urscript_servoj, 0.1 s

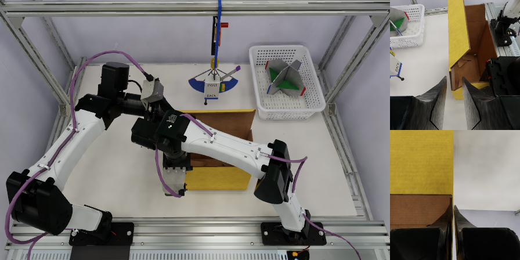R joints 69 119 122 -91 11 -112, 208 53 206, 18 -3 -98, 0 100 -3, 2. L joints -19 79 72 -31 69 39, 265 60 301, -2 -97 -23, -100 3 -4, 22. Camera -167 1 954, 51 1 -86, 0 -100 -1
servoj([1.1985, 2.0826, 2.1281, -1.5895, 0.1874, -1.9476]) # right
rq_move(248) # right
servoj([-0.3254, 1.3794, 1.2575, -0.5351, 1.2069, 0.6780]) # left
rq_move(189) # left

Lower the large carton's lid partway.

servoj([1.2036, 2.0729, 2.1021, -1.5486, 0.1736, -1.9508]) # right
rq_move(255) # right
servoj([-0.3697, 1.3635, 1.2303, -0.4298, 1.1262, 0.6124]) # left
rq_move(188) # left
